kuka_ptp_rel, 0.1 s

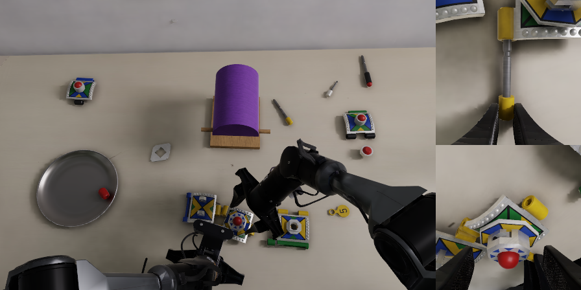R joints 26 108 -56 41 48 65, 213 -36 61, -22 44 -87, -88 -47 -2, 61. L joints -76 103 -41 25 29 -79, 121 44 18, 25 -4 -97, -31 -95 -4, 12. Camera 10 -1 872, 43 3 -90, 1 -100 -3

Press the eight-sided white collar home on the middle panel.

R: PTP_REL {A1 0.30, A2 0.34, A3 0.19, A4 0.44, A5 -0.52, A6 -0.31}
R: GRIP(61.7)
L: GRIP(0.0)
